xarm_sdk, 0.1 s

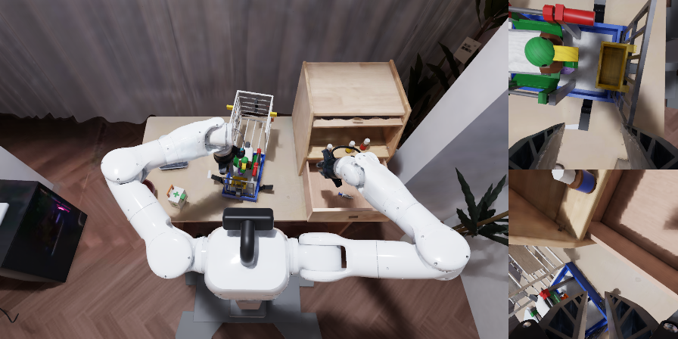R 378 -270 274, 49 29 -82, -71 -41 -57, 15. L 408 100 228, 6 -3 -100, -100 4 -6, 47. Camera -173 -10 1274, 48 -1 -88, 1 -100 1
right.set_servo_cartesian([377.7, -270.4, 273.7, -145.1, 0.2, -59.8])
right.set_gripper_position(147)
left.set_servo_cartesian([407.6, 100.2, 228.2, -176.6, -1.4, -92.3])
left.set_gripper_position(467)

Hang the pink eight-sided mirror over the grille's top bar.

right.set_servo_cartesian([377.6, -270.3, 273.6, -145.1, 0.1, -59.9])
right.set_gripper_position(144)
left.set_servo_cartesian([414.9, 157.9, 230.5, -174.0, -5.2, -79.5])
left.set_gripper_position(669)
